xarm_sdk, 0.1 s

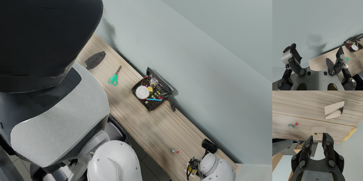R 238 -498 75, 0 0 -100, 19 -98 0, 31. L 353 448 356, 90 -37 -25, -38 -92 -1, 121. Camera 66 -265 994, 24 25 -94, 72 -69 0
right.set_servo_cartesian([237.9, -498.0, 75.1, -179.9, -0.1, 10.9])
right.set_gripper_position(222)
left.set_servo_cartesian([352.7, 448.5, 356.0, -177.5, -75.2, -24.8])
left.set_gripper_position(850)

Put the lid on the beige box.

right.set_servo_cartesian([265.4, -513.9, 66.7, -180.0, -0.2, 15.1])
right.set_gripper_position(507)
